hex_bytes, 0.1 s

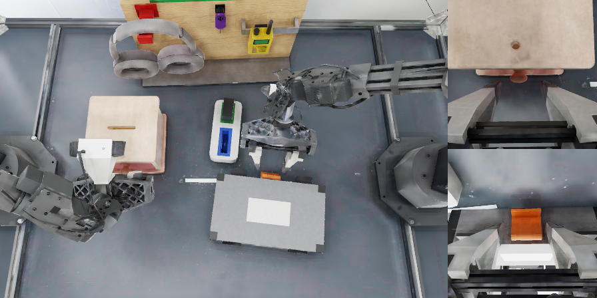R 112 737 189, -6 88 -47, 99 0 -12, 51. L -206 711 157, 0 82 57, 100 -1 1, 48. Camera 792, 1 96 30, 100 -1 0

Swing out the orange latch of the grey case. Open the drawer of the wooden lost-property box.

7FC8058368008008003247FA7EF8338028187FD3F1
